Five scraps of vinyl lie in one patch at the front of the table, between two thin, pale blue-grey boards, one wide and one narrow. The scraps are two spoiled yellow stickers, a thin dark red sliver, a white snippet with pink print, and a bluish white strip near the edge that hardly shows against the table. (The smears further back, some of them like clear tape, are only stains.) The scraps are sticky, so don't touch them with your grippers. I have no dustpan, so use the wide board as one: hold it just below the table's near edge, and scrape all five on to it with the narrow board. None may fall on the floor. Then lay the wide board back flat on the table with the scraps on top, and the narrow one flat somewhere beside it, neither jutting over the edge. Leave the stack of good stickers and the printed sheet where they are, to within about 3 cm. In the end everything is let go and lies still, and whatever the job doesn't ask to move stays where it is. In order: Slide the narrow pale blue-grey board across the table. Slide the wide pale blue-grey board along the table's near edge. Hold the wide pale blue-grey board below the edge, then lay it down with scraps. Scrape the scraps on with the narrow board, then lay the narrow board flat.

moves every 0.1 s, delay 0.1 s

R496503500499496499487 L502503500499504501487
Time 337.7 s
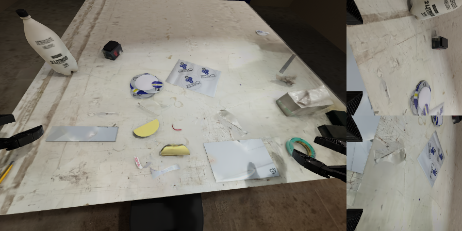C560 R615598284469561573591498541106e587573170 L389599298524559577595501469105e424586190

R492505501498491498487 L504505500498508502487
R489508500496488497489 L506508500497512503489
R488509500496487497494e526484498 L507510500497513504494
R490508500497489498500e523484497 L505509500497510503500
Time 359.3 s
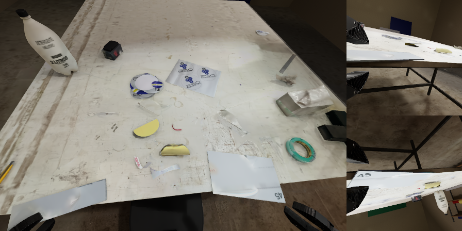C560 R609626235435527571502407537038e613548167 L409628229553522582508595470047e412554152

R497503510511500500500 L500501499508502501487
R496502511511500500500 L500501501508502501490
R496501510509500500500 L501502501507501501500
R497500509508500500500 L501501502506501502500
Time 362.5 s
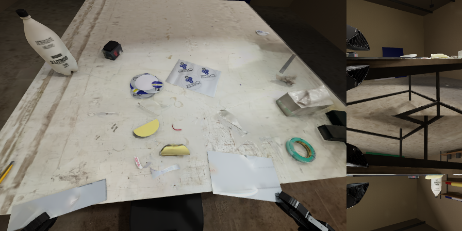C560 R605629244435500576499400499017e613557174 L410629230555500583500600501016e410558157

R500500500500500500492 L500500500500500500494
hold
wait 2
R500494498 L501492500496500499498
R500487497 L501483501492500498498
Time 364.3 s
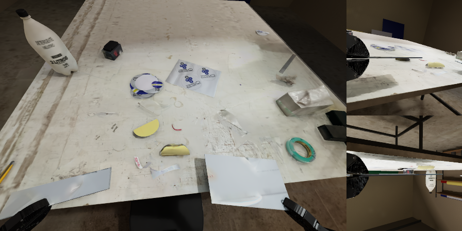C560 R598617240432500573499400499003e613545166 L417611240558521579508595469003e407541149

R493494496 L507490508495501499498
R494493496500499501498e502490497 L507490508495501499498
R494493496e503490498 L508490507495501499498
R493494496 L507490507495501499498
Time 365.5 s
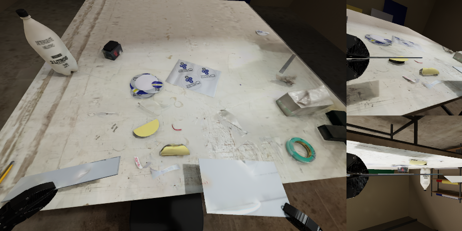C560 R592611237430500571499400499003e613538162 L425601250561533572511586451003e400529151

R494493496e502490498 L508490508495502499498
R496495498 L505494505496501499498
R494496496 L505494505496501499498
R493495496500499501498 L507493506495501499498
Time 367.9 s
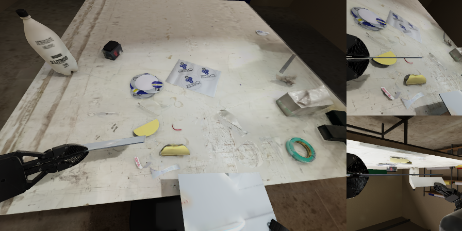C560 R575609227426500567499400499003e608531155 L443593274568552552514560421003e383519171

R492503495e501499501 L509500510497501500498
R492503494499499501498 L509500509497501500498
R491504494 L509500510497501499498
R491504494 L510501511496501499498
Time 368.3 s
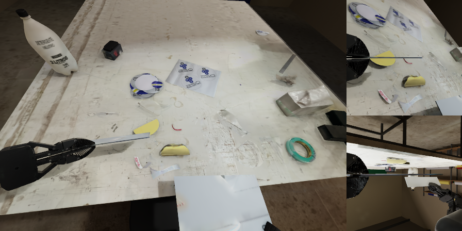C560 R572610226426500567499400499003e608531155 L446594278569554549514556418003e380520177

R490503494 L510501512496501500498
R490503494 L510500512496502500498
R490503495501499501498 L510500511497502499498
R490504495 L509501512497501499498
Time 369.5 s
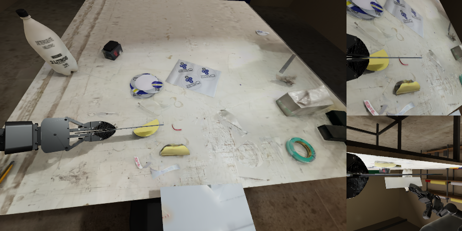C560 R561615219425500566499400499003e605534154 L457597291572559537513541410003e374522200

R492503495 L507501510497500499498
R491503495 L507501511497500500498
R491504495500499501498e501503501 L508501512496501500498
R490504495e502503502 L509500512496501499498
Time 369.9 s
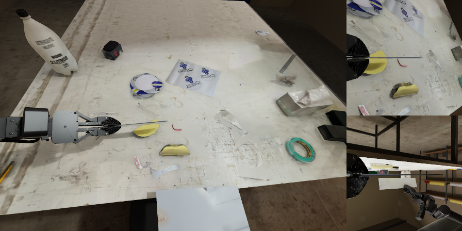C560 R558617217424501565499400499003e603535153 L460598295572560533513536407003e374523207

R491504495 L509500512497501499498
R490504494 L509501512497501500498
R490504494 L509501513496501500498
R490504494 L509501512496501499498
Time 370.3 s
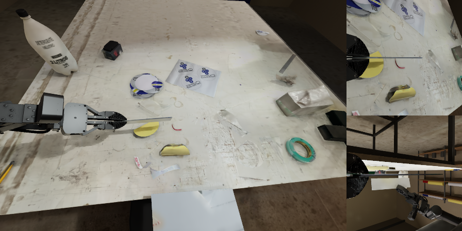C560 R555619215423500564499400499003e603536153 L464598300573562529512530405003e374523216

R492503495 L507501510497501499498
R492503495 L507501510497500500498
R491504495e501503502 L508501512496500500498
R490504495500499500498e502503502 L509500513496501499498
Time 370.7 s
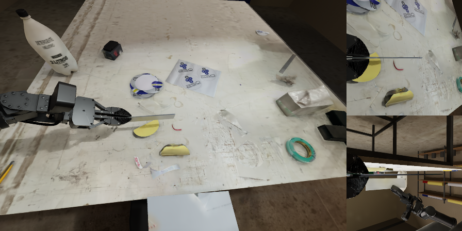C560 R552620213424500565499400499003e601537152 L467600304574563525512525404003e376523224

R490504494 L508501513497501499498
R491504494 L509501512497501499498
R490504494 L510501511496501499498
R490503494 L509502511496501500498
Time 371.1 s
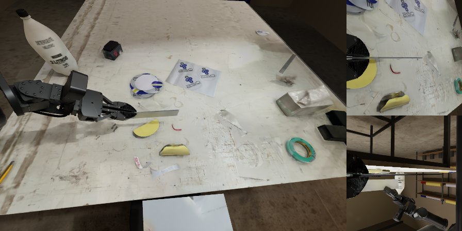C560 R548622211423501563498400499003e601538152 L470600309575563521511520403003e378523232

R491502496 L507502509496500500498
R491503496e501504502 L507502509496500499498
R490504496e501505503 L508503510497501499498
R489504494 L509503511497501499498
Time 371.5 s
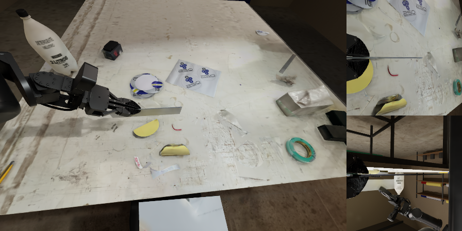C560 R545624210423501564498400499003e600539152 L473601313575564518511515402003e381523239

R489504495500499501498 L510503511496501499498
R489505496 L509503511496501499498e511498519
R490505496 L509503511496500500498
R490504496 L508503511496500500498
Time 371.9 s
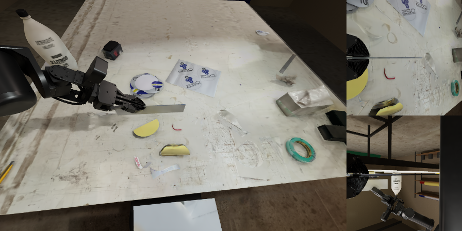C560 R541626208422500563499400499003e599541152 L477603318576564513510509401003e385523246

R489504498 L508505510497501499498
R487505500 L508507510
R487505501 L508508508498500500498
R488504501e500507503 L508507507497500500498
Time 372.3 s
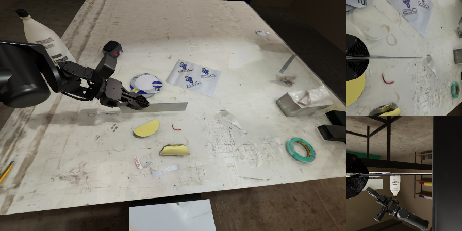C560 R537628207422501563499400499003e596543152 L480605322576564511509506401003e389524252

R490504500e501506503 L507506507
R490503499 L506506506498500499498
R493502500 L504503503
R494501501 L503504503
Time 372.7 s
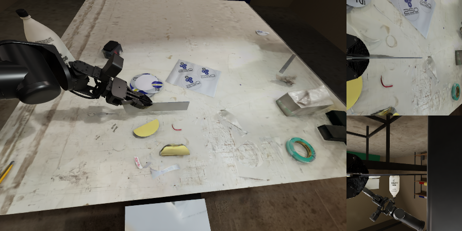C560 R533630207422500563499400499003e596545152 L482607325576564509509503400003e392525256

R494502502 L503505503
R494502502 L504506502
R494501502 L504505502499500499498
R494501501 L504504502
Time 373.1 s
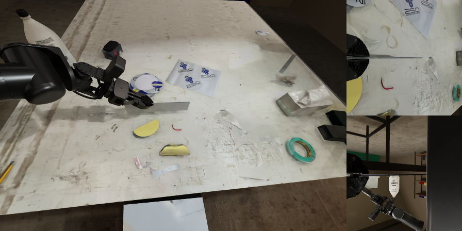C560 R532631208422500563499400499003e595547153 L483610326576564509509503400003e394527257

R494501501 L504503502
R495501501 L503503501499500500498
R497500502 L502503501
R498500502 L501503500
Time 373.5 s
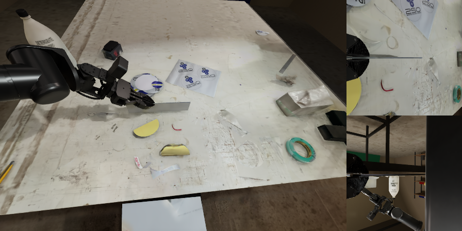C560 R530631209422501563499400499003e594547153 L484611327576564509510502400003e395528258

R498499503 L501504499
R498499504 L502504499
R498498504e505502503 L501504499
R499499503e505502504 L501504500
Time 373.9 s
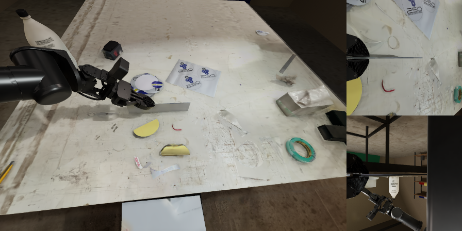C560 R530632210423501563499400499003e594548153 L484613327576564508510501400003e396528259

R498498501 L501503500
R498499502 L501504499
R499499503 L501504499
R499498504 L501505499
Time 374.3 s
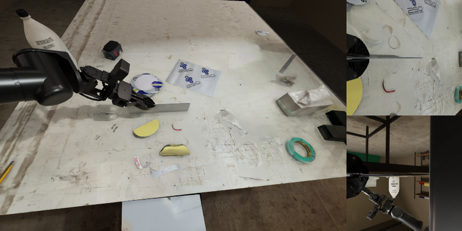C560 R530632211422501563499400499003e596548154 L484614327576564508510501400003e396529259

R499498504 L501505499
R499498503 L500503499
R500498503
R500498503
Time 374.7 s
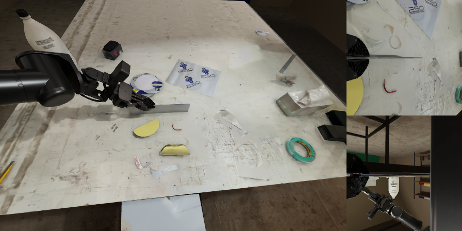C560 R530632211422501563499400500003e596548154 L485615327576564508510501400003e397530259

R500498503
R500499502
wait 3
L500502500
L500503500
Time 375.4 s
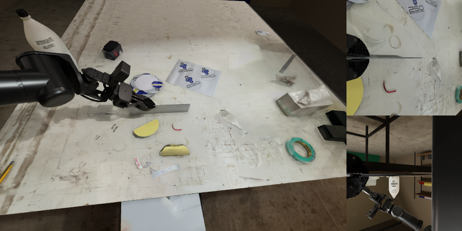C560 R530631211422500563499400499003e596548154 L485615327576564508510501400003e397530259

L500503500
L500503499
L500503499
L500502499
L500502499
L500503499
L500502499
L499502499
L499502499
L499503496
L500503494
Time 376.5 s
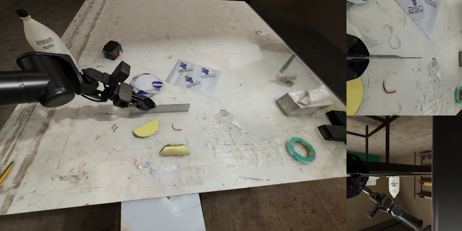C560 R530631211422500563499400499003e596548154 L485615327577564509510502400003e397530259

L500503489
L500503485
L499503483
L499503483
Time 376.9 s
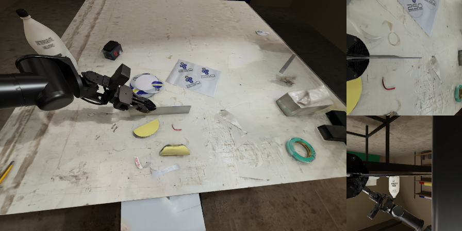C560 R530631211422500563499400499003e596548154 L486615324577564509510502401003e395530258

L498503488
L498503487
L498503485
L498503488
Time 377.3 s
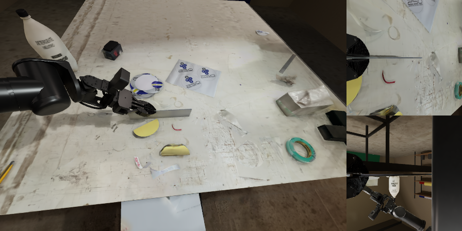C560 R530631211422500563499400499003e596548154 L486615319577564509510502401003e393529256

L499503488
L499503485
L498503488
L498503488
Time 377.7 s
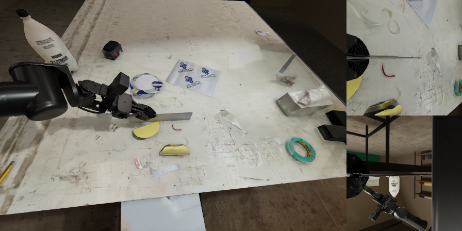C560 R530631211422500563499400499003e596548154 L486615315577564509510502400003e391529254

L499503485
L499503488
L498503488
L498503485
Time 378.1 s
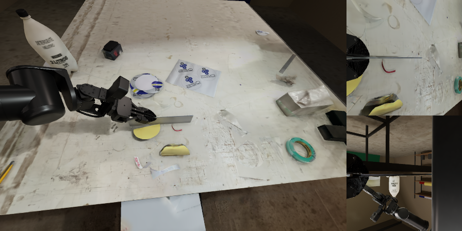C560 R530631211422500563499400499003e596548154 L487615312577564509510502400003e390528252

L498503488
L499503488
L499503485
L498503487
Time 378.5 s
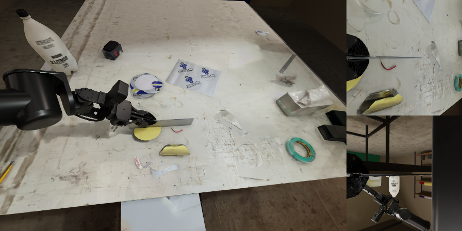C560 R530631211422500563499400499003e596548154 L487615307577564509510502400003e388528250

L498503488
L499503486
L499503488
L498503487
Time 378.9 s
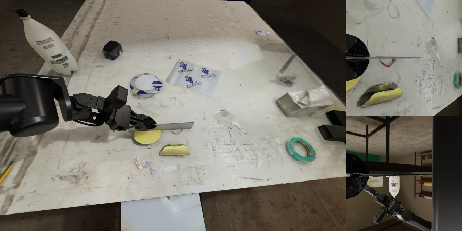C560 R530631211422500563499400499003e596548154 L488615303577564509510502400003e387528248

L498503485
L498503488
L499503488
L499503486
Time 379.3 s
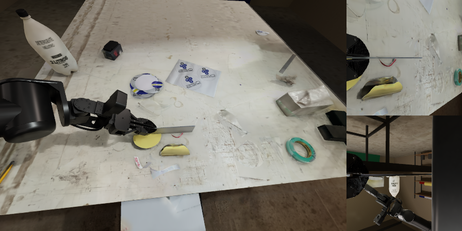C560 R530631211422500563499400499003e596548154 L488615299577564509510502400003e385528246

L498503488
L498503488
L498503485
L498503488
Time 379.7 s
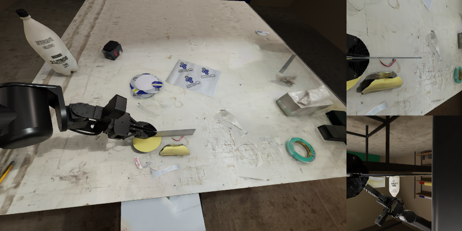C560 R530631211422500563499400499003e596548154 L488615295577564509510502400003e384528244

L499503488
L499503485
L498503488
L498503488
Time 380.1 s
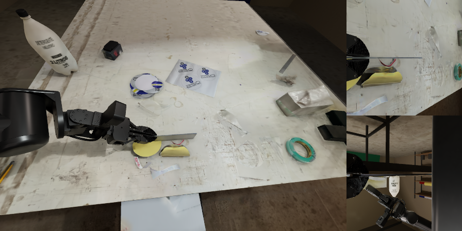C560 R530631211422500563499400499003e596548154 L489615291577564509509502400003e383527242

L499503485
L499503488
L499503488
L498503485
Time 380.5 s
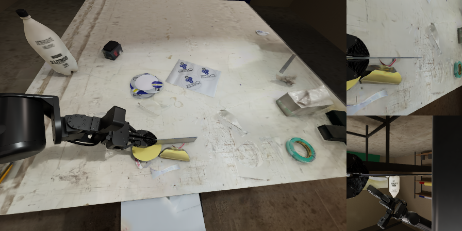C560 R530631211422500563499400499003e596548154 L489615287577564509509502400003e382527240

L498503488
L499503488
L499503485
L499503487
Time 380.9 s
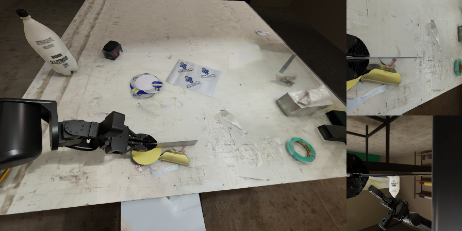C560 R530631211422500563499400499003e596548154 L489615283577564509509503400003e381527238

L499503488
L499503485
L499503487
L499503487
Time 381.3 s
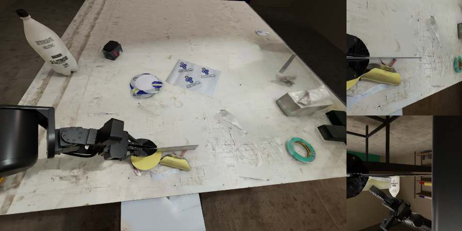C560 R530631211422500563499400499003e596548154 L490615279577564509509503400003e380527235

L499503486
L499503488
L499503488
L499503487
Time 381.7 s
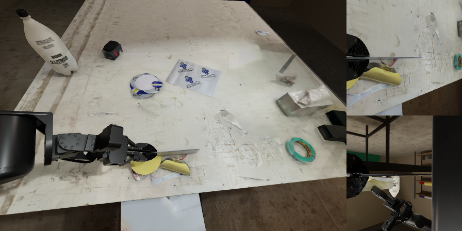C560 R530631211422500563499400499003e596548154 L490615275577564509509503400003e379527234

L499503487
L499503488
L499503489
L498503489
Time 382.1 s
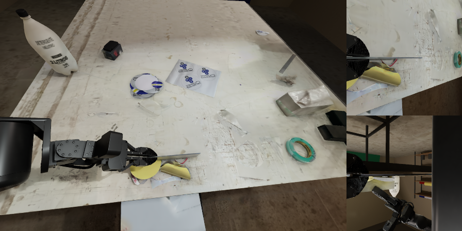C560 R530631211422500563499400499003e596548154 L491615272577564509509503400003e379528232

L498503490
L498503491
L499503492
L499503492
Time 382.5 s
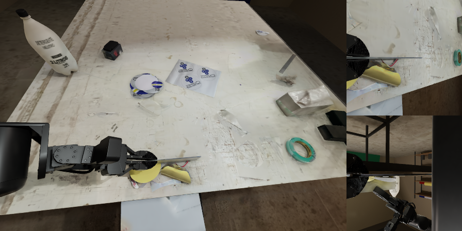C560 R530631211422500563499400499003e596548154 L491615269577564509509503400003e378528230

L498503492
L498503492
L498503493
L498503493
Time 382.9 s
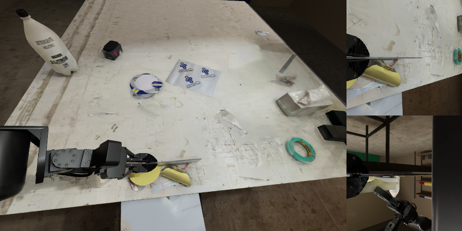C560 R530631211422500563499400499003e596548154 L491615267577564509509503400003e378528229

L498503493
L498503492
L498503492
L499503492
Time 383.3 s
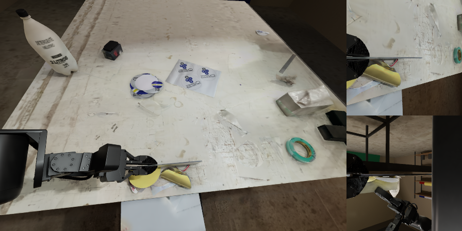C560 R530631211422500563499400499003e596548154 L491615265577564509509503400003e378528228

L499503493
L498503494
L497503496
L498503497
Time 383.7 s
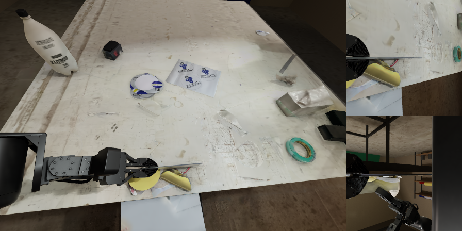C560 R530631211422500563499400499003e596548154 L491615264577564509509503400003e377528227

L498503498
L498503498
L498503498
L498503498
L498503498
L498503498
L498503495
L498502493
L498502488
L499502486
L500502484
